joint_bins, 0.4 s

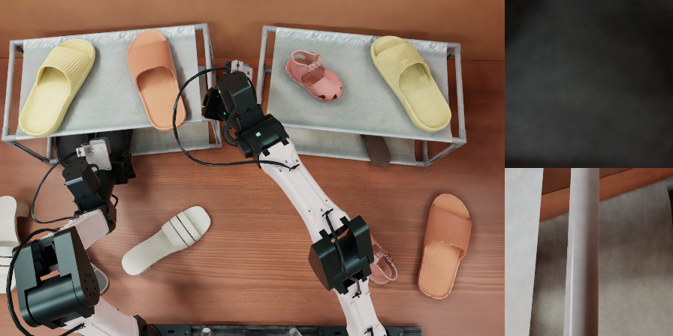R joints 32 135 124 -24 -4 42, 554 103 195, 66 49 -57, 9 -80 -59, 12. L joints 20 114 46 34 11 8, 456 385 38, 83 10 -55, 13 -99 1, 88. Camera 152 6 969, 28 0 -96, 1 -100 0

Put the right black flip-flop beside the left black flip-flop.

128 128 128 128 128 128 0 128 127 127 128 128 128 255
